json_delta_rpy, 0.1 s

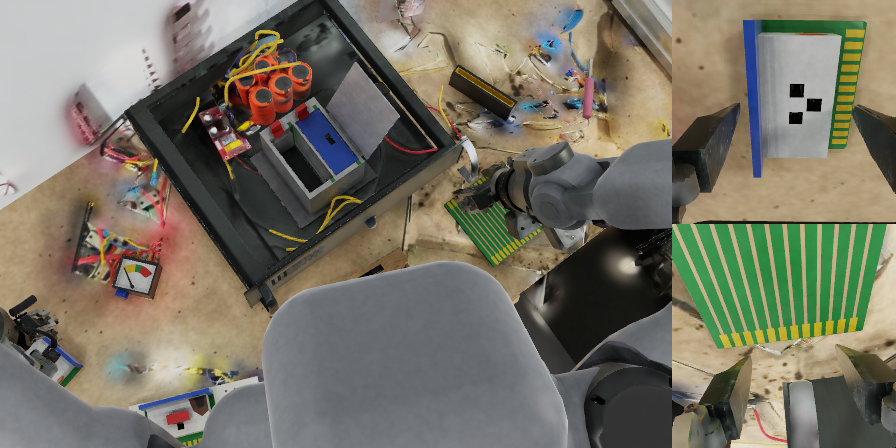R 401 -250 24, 40 20 -90, -44 90 0, 60. L 249 452 45, 0 0 -100, -65 76 0, 73. Camera 4 45 1293, 28 -5 -96, -19 -98 0

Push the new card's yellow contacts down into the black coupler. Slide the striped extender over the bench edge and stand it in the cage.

{"right": {"position": {"x": 0.9, "y": 0.5, "z": -1.1}}, "left": {"position": {"x": 0.2, "y": 0.2, "z": -1.9}, "grip": 0.84}}
